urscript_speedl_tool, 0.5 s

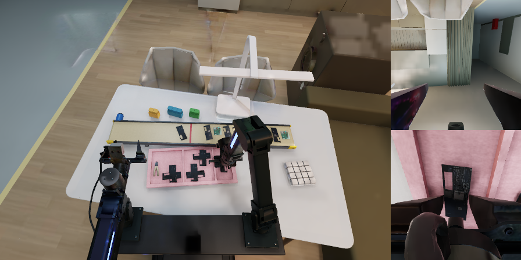R 156 1055 472, -1 97 24, -100 0 -6, 36. L -261 717 408, 0 4 100, -100 1 0, 84. Camera 1073, 0 84 55, 100 0 0

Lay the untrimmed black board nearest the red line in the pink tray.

speedl(in_tool([0.000, 0.000, 0.000, 0.00, 0.00, 0.00]), a=5) # right
rq_move(182) # right
speedl(in_tool([0.000, 0.000, 0.000, 0.00, 0.00, 0.00]), a=5) # left
rq_move(0) # left
